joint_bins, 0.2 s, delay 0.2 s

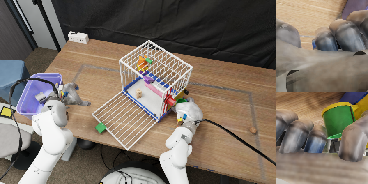R joints -64 -3 -21 -107 -57 -44 -2, 585 -147 68, 56 41 -72, -57 82 3, 64, tips -53 -133 220, -58 -216 221, -19 -163 137, 1 -168 131, 22 -172 125. L joints 72 22 7 -142 87 55 -61, 454 311 178, 26 -22 -94, 61 79 -2, 92, tips -53 115 214, -58 226 215, -11 152 137, 10 155 132, 31 158 127. Camera 35 -43 880, 58 12 -80, 21 -98 0

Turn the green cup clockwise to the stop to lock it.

128 116 135 131 139 148 133 180 128 128 128 128 128 128 128 128 128 128 128 128 128 128 128 128 128 128 128 128 128 128 249 128 128 128 128 128 128 128 128 128 128 128 128 128 128 128
